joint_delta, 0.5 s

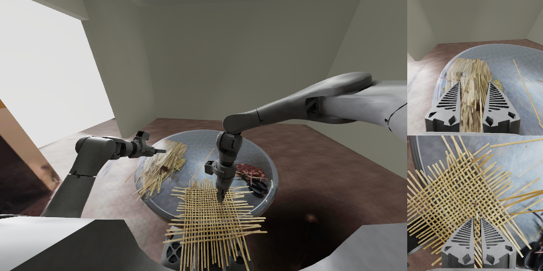R joints 18 -27 -120 -105 126 -60 -28, 135 -66 38, 0 0 -100, 86 -51 0, 19. L joints 77 29 -12 -119 -24 74 -15, 394 325 150, 79 -17 -59, -20 -98 0, 80. Base. Camera -243 25 592, 89 1 -46, 1 -100 1

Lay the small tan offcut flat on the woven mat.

R545395466447539502468501 L500500500500500500500501 B500500500
